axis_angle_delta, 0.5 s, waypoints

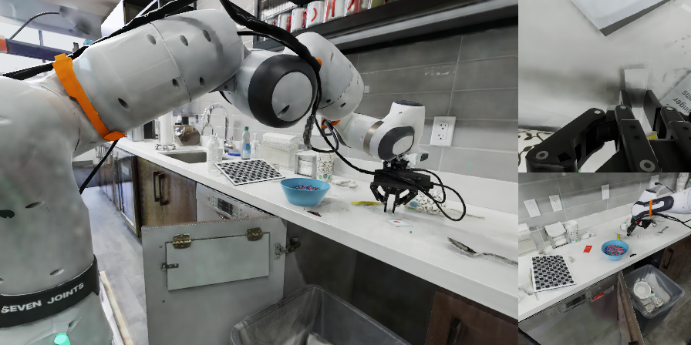R 850 -108 15, 30 14 -94, -41 91 1, 21. Camera 14 -430 290, 63 74 -21, 77 -64 3

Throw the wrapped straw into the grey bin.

position: -1.3 -0.5 -0.1; rotation: -0.12 0.32 -0.94 19.4; gripper: 2.0
